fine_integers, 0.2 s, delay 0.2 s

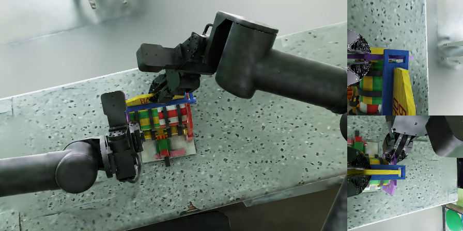R 457 -18 252, 2 51 -86, 100 0 2, 8. L 415 69 157, 51 0 -86, 2 -100 2, 12. Camera 148 -13 1018, 31 -5 -95, -17 -99 0
45702,-1800,25183,-19258,-19322,-5448,821,41451,6893,15746,30195,426,8235,1211

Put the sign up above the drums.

45626,-1686,24686,-19196,-19402,-5471,0,41465,6904,15753,30184,430,8231,1211
